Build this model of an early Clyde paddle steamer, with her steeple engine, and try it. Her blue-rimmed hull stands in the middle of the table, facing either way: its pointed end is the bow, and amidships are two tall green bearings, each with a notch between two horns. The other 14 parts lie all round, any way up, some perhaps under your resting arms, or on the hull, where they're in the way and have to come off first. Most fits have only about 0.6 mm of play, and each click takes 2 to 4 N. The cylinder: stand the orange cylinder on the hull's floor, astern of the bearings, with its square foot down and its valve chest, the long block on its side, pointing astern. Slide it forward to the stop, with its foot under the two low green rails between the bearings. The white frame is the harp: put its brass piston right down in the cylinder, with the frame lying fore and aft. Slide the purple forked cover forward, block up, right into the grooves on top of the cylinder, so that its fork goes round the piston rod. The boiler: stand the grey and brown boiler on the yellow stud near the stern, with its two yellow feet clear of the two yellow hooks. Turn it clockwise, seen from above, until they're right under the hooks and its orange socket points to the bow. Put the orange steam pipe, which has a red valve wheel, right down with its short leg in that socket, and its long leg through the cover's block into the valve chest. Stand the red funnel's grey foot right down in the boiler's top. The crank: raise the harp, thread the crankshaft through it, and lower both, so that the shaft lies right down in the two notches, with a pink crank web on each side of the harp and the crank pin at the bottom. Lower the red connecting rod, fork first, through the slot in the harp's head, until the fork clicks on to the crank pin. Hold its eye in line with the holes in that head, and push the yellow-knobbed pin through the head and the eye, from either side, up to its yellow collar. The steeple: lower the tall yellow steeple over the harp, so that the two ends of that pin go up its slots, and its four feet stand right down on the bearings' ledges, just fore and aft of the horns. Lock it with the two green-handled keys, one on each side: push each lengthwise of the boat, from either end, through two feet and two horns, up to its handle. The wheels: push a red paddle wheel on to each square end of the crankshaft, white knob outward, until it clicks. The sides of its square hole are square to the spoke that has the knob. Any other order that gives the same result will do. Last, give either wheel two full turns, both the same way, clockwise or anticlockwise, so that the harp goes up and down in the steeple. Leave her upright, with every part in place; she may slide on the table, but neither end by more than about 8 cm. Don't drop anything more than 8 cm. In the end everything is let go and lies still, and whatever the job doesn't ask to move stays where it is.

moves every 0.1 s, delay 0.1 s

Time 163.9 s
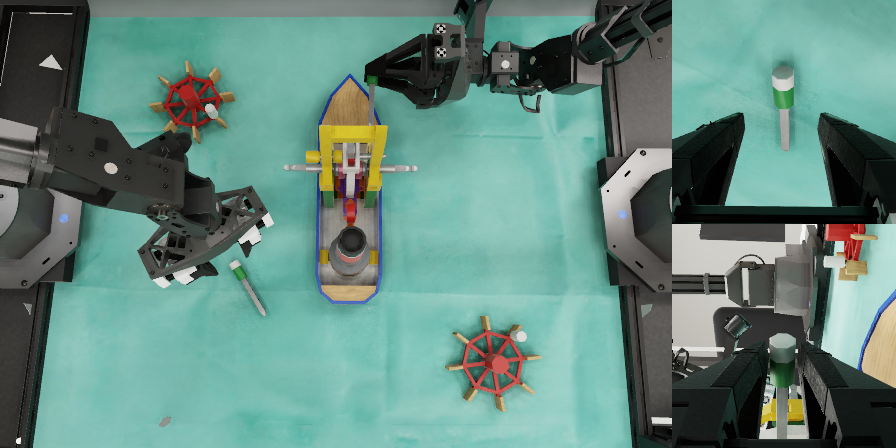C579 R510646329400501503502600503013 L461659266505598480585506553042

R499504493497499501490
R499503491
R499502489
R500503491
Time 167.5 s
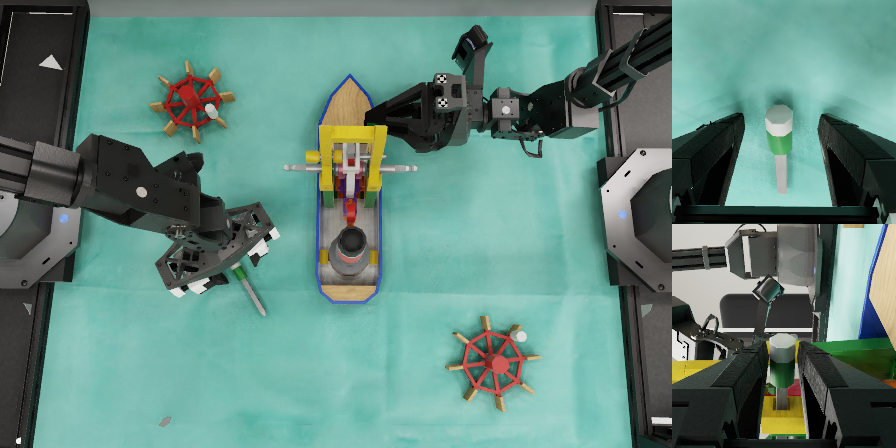C579 R509647313400500501500600499013 L462671264507598481585504553042

R500499489
R499498489
R500498490
R500499492
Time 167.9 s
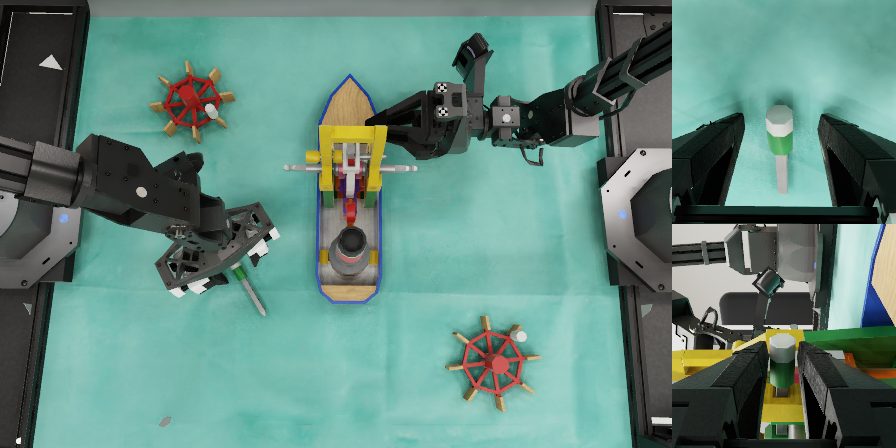C579 R509647310400500501500600500013 L462671264507598481584504553042

R500499493
R500499496
R500499497
R500499498
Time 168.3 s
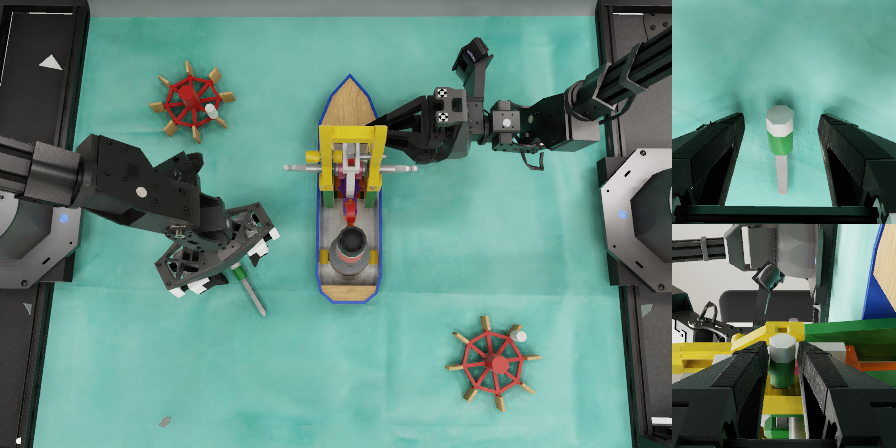C579 R509647309400500501500600500013 L462671264507598481584504553042

R500499498
R500498498
hold
hold
hold
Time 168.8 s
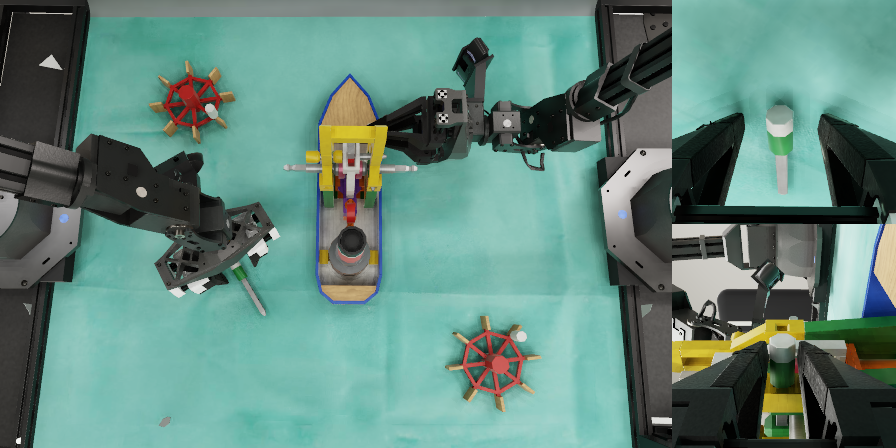C579 R509647309400501501501600500013 L462671264507598481584504553042

hold
R500499501500500501514 L501499500500499500460
R500499501500500501512 L500499499500499500460
R500499501500500501509 L501499500500500499473
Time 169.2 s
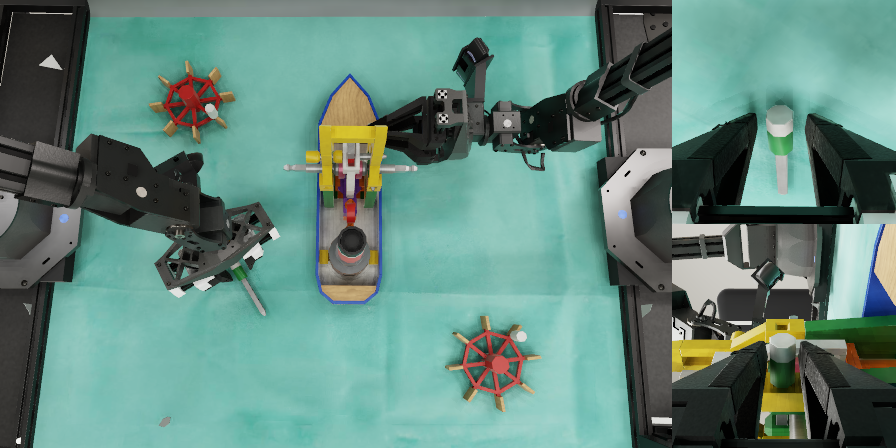C579 R509647308400501500501600500019 L462671264507598481584504553020

R499500503 L501500500500500499488
R504500503 L500500500500500500488
R508501503 L500500500500500500488
R518499503500501500500
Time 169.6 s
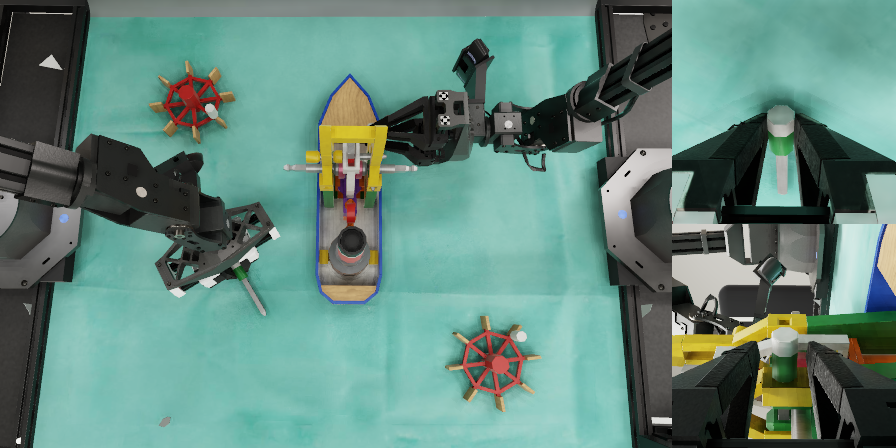C579 R510647307400500499500600500024 L462671264507598481584504554013

R526496504501502499500
R526483502506503499520 L500496500
R522472497510503498520 L500491500
R516470488513502495511 L499479504500501500490
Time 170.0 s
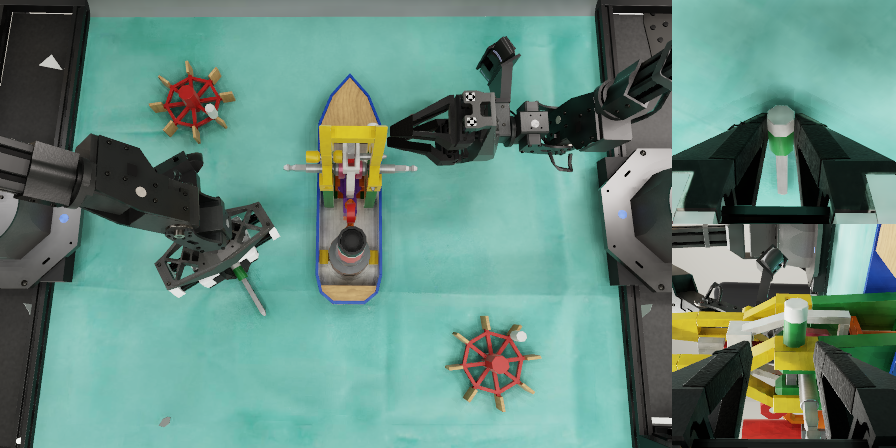C579 R519642306400502500502600507042 L461670264507598481584504553013

R513473481515502492500 L498470509500502499490
R510485475513500488500 L498464516499504498490
R510495474510499486500 L498462522499505498490
R508501480507500488500 L498468522499504498490
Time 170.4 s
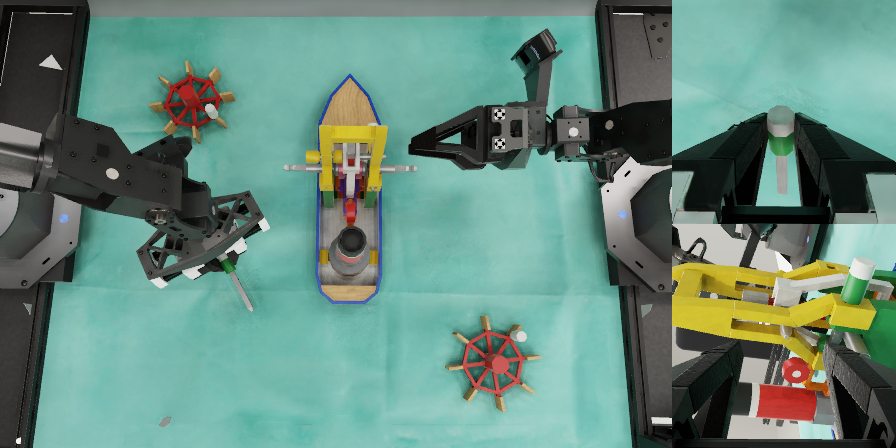C579 R523634297401514501514596525043 L458660268506598480587505549013

R509503480507499488500 L498469522499505498490
R509504478506498488500 L497468524499506498490
R508505478506497488500 L497469524500505498490
R508505475505496487500 L500469527500506498490
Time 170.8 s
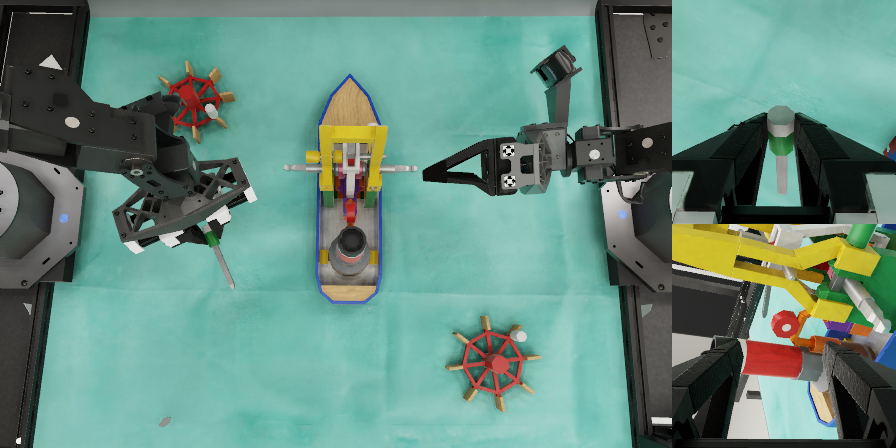C579 R526634290403525499523591533043 L456651275505598479590505543013

R510505471505495485500 L502469529499507498490
R507504479503496488500 L503478524500504498490
R507503476503494487500 L510484525500504498490
R507502473504493485500 L517489529500506498490
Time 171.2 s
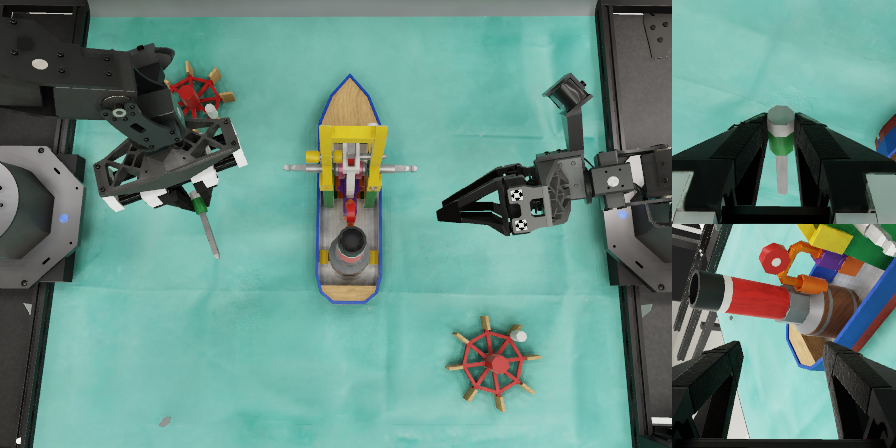C579 R531636280409542495536583542043 L455642284504597478594504535013

R506499465503491483500 L523493535499506499490
R506499463502490481500 L525496537499505499490
R507499465502490480500 L526498536499505499490
R507498466501490480500 L526498535499506499490
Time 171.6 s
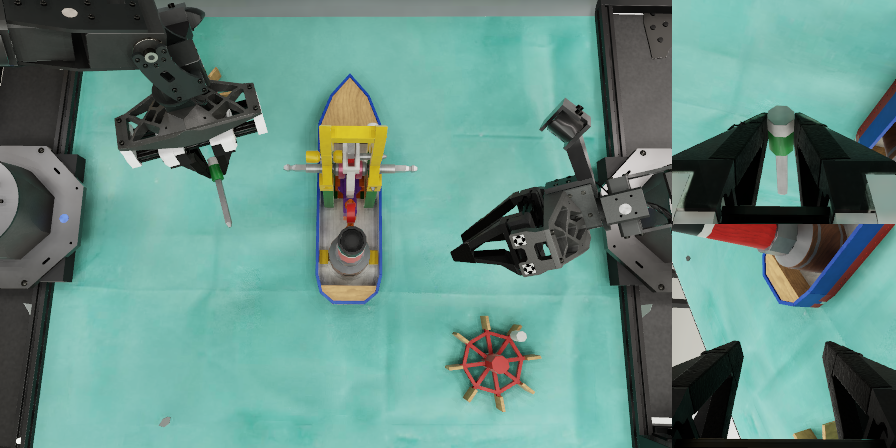C579 R536637267423562486548571552043 L462641296503597477596503526013

R507497467500490480500 L528500535500506499490
R506496468499490480500 L530501534500506498490
R505498469499491479500 L531503532500506498490
R505499470499491478500 L532504531500506498490
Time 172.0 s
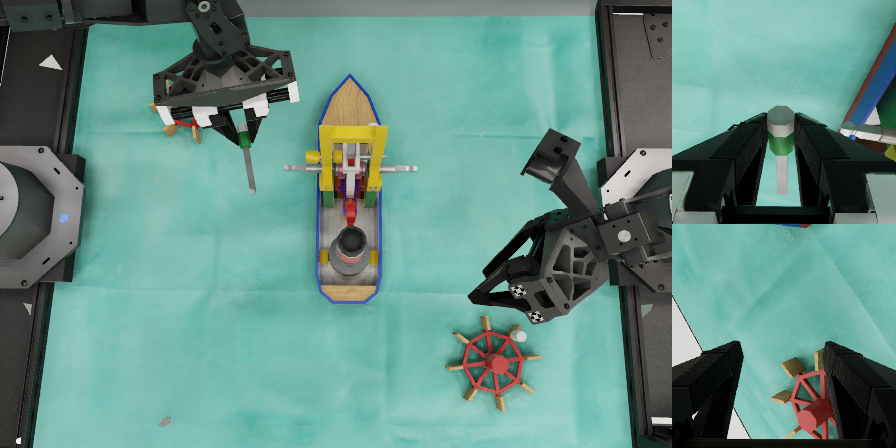C579 R540637257440577479555559559043 L470642305502597476598503519013

R505498471499490479500 L533505531500506499490
R504498472499490479500 L533505530500506499490
R504499473498490479500 L533504530500506498490
R504498473498490479500 L532504531500506498490
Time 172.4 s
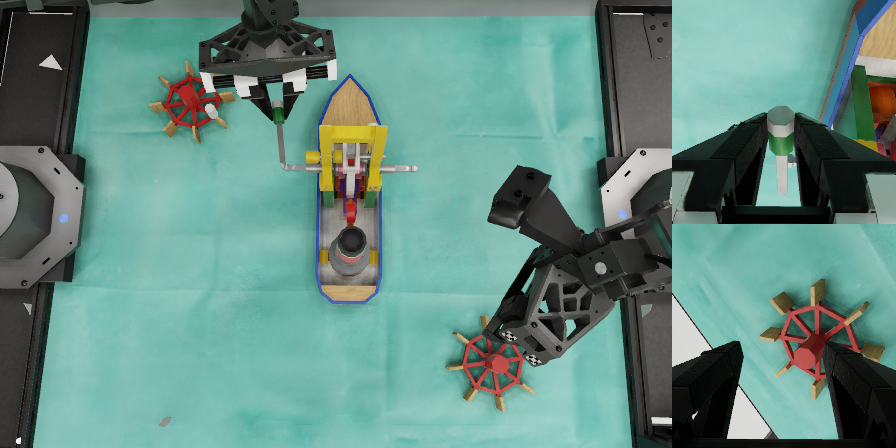C579 R545638246469591472560542568043 L481645316499597474599503510013

R503504477498492478500 L531503530500506498490
R501508480499493478500 L529502529500505498490
R500516485499495478500 L526502525500505498490
R498520488500496478500 L524500520500504497490
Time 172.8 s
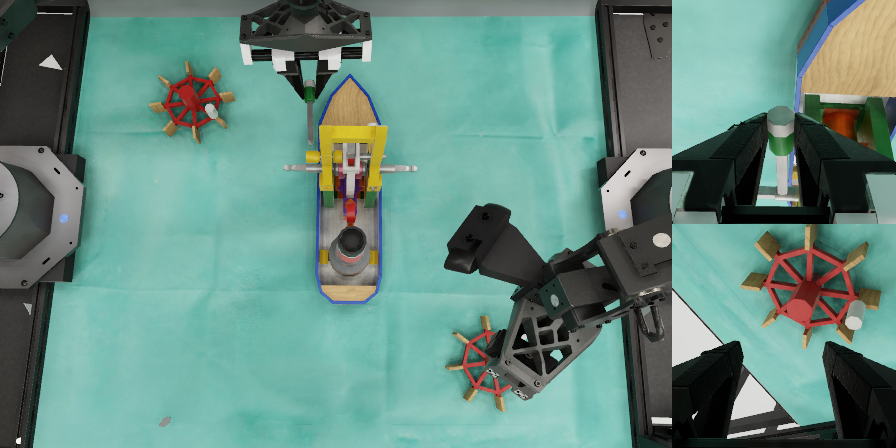C579 R548641239497595469561526575043 L491648324498596473600503502013

R497523491500497478500 L517499512501503498490
R496521493499498480500 L511496505
R496517496499499484500 L508495501
R495513497499500487500 L507494499
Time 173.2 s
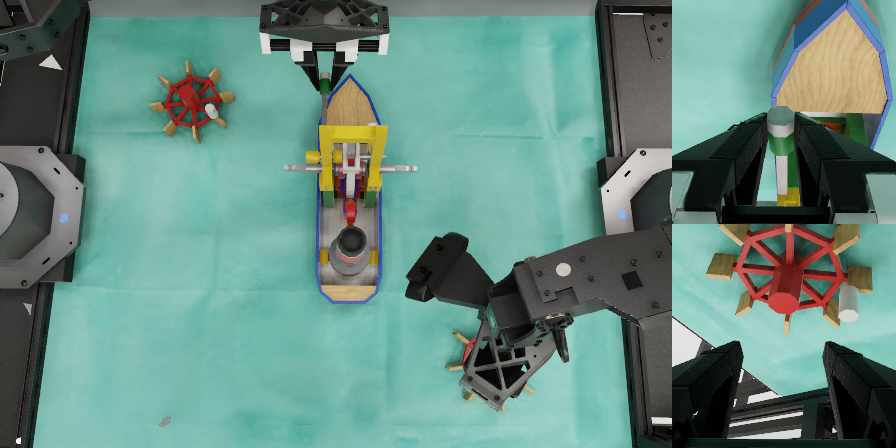C579 R550649237522593471561511578043 L494649326497596473600503500013

R494511498499501490500 L506494498
R494509498499501491500 L506494498
R494507498499501493500 L505494498
R494506499499501493500 L505494498
